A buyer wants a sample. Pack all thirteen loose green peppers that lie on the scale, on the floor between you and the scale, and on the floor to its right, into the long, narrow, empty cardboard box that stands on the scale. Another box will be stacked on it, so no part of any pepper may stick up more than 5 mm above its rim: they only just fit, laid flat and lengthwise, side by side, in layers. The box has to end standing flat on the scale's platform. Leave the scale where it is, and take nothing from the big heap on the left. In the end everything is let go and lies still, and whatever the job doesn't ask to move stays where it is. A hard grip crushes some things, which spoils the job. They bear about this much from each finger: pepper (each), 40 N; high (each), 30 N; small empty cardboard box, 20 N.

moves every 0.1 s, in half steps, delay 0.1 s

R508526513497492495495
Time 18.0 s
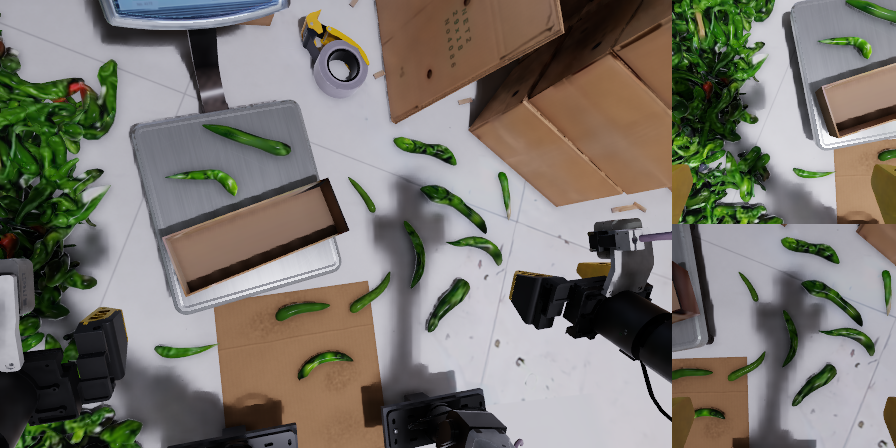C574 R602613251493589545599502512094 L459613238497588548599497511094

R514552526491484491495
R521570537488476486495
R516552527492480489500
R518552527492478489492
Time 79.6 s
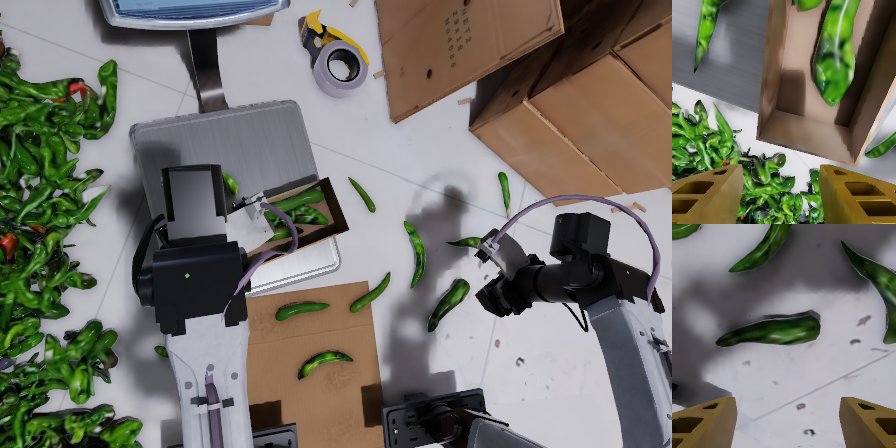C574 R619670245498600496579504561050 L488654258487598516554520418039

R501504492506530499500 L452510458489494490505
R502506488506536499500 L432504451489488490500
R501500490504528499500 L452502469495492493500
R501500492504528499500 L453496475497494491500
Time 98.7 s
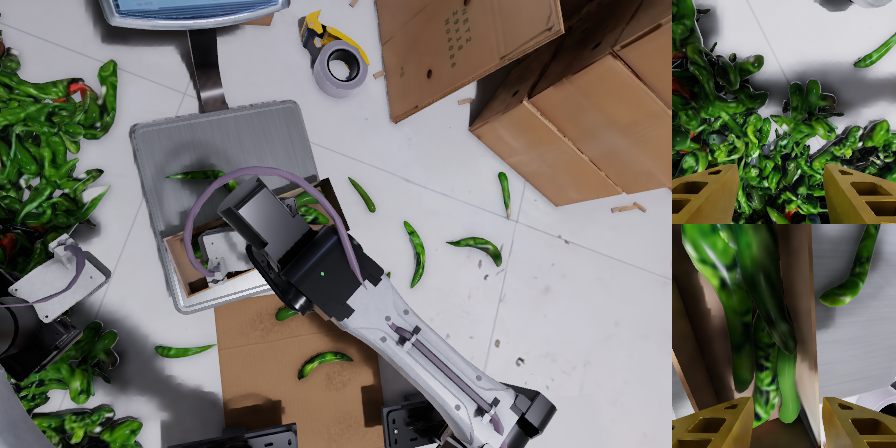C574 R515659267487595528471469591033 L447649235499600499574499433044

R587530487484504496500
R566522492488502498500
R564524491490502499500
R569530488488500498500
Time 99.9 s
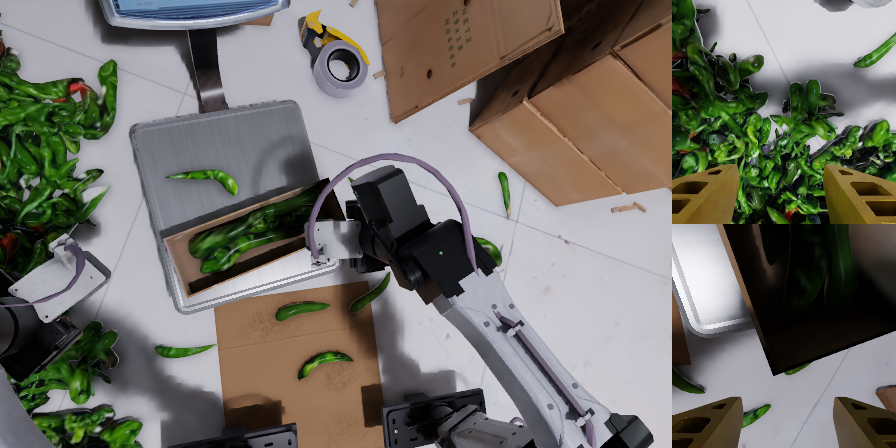C574 R551663268491597521485478596044 L447649235499600499574499433044

R581546484484502500500
R561540485486500500500
R557540484488498500506
R563544483488500500506
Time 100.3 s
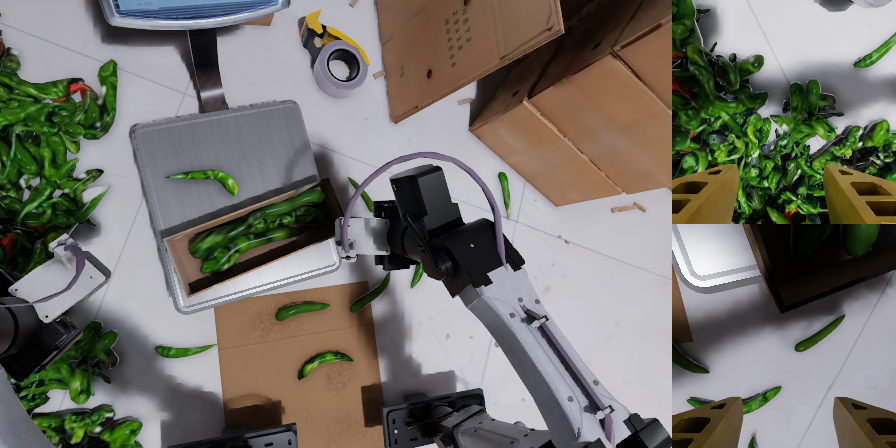C574 R562666268492598519490480598045 L447649235499600499574499433044

R577548483486502500500
R559542483486500500500
R557544482486498500505
R561546483486500502505
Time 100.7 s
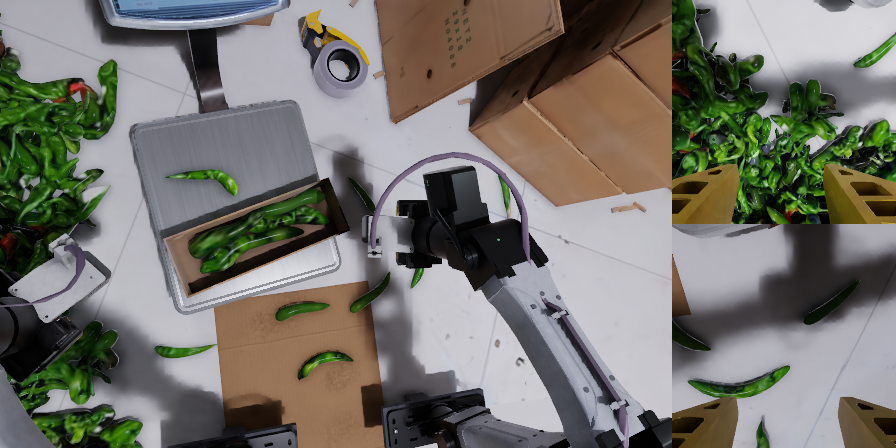C574 R574669268494598517495483598050 L447649235499600499574499433044

R576550481486502502500
R555544482488500500500
R554546480486498502500
R560550481486498502500
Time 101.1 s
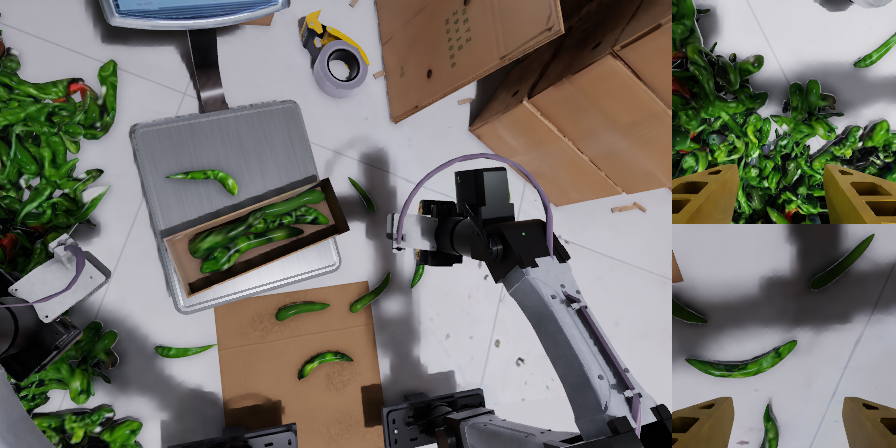C574 R585672269495599515500485599053 L447649235499600499574499433044

R574556481484502502500
R556556478484500502500
R552562477482498501500
R558570474479498503500
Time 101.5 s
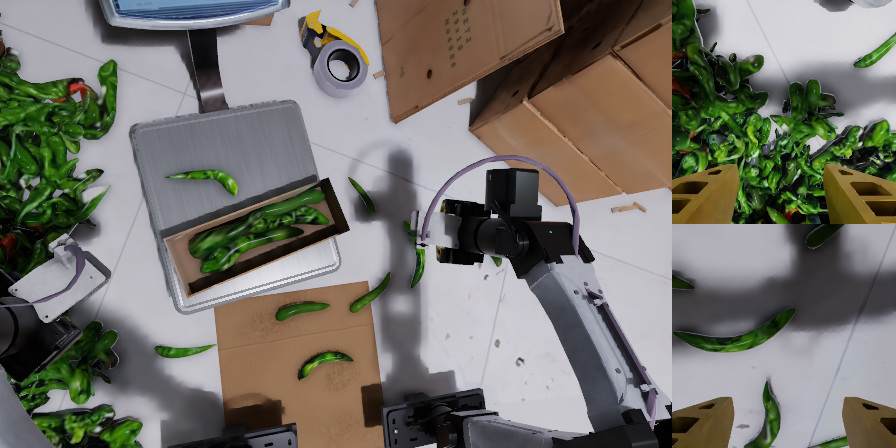C574 R596673270496599515504485599053 L447649235499600499574499433044

R573576474477502503500
R552570473479500503500
R548568475479498503500
R556568478481500503500
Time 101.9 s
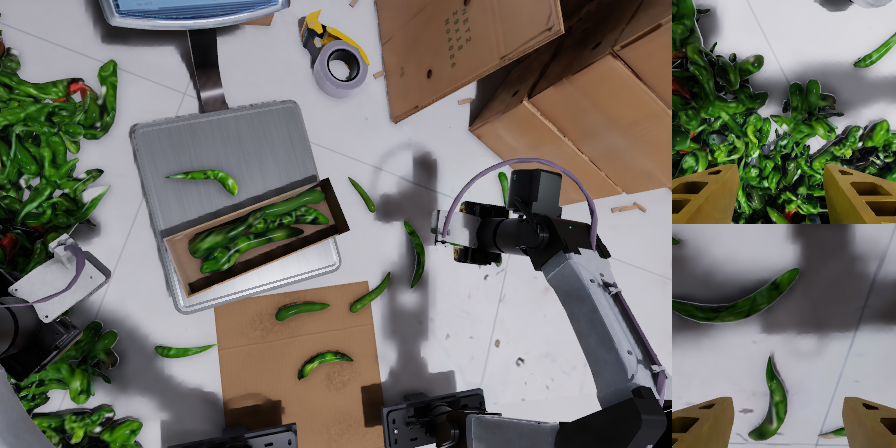C574 R608677269498599512509488599053 L447649235499600499574499433044

R572572480479502503500
R553562484483500504500
R554554490486500502500
R561550497488500500500
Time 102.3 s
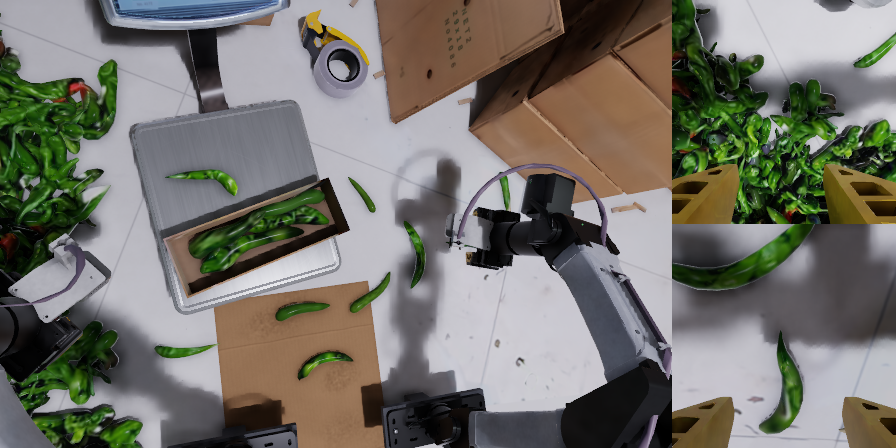C574 R618683267498600506513494599053 L447649235499600499574499433044

R573554499488502500500
R559552495488500500500
R550548493488498500500
R543544496490498501500
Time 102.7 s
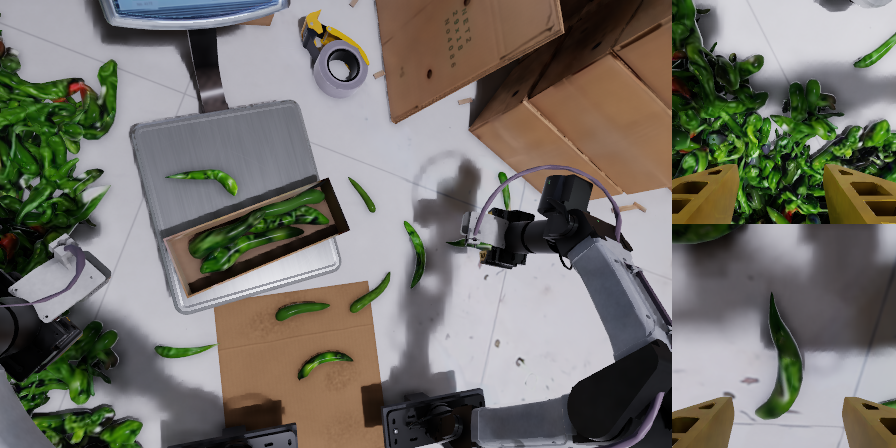C574 R628686267499600504518496598053 L447649235499600499574499433044

R541544496490500502500
R536546491488500502500
R528544490488498502500
R522542489488496502500
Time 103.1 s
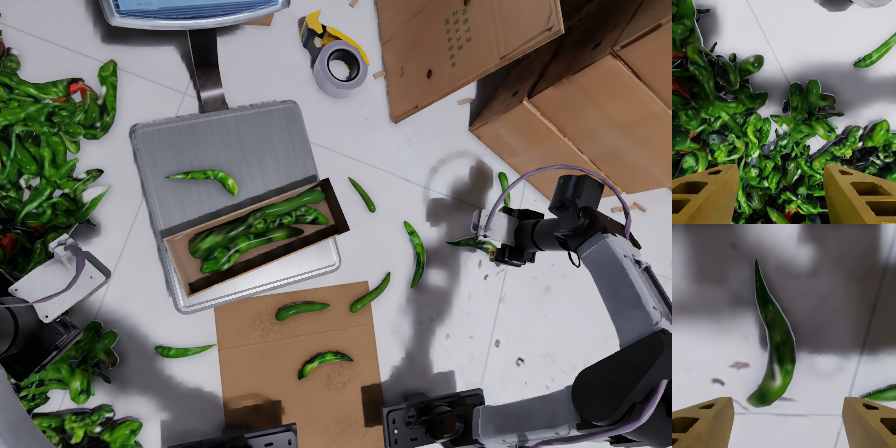C574 R635688268500600504520496598053 L447649235499600499574499433044

R520540489490496502500
R518540489490498502500
R516542486487498504500
R516542488487498504500
